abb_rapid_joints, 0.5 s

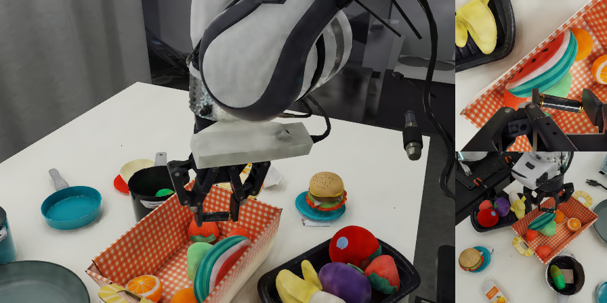R joints -17 9 9 -137 3 150 37, 512 -68 151, 5 5 -100, 74 67 7, 50. Camera 298 379 556, 35 -78 -52, -91 -40 0
MoveAbsJ [-17.0,9.5,8.6,-136.5,3.0,150.1,37.1], vmax, fine, tool0;
g_MoveTo 49.8;

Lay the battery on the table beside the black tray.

MoveAbsJ [-15.7,-1.1,12.3,-149.4,11.5,149.3,33.0], vmax, fine, tool0;
g_MoveTo 9.8;
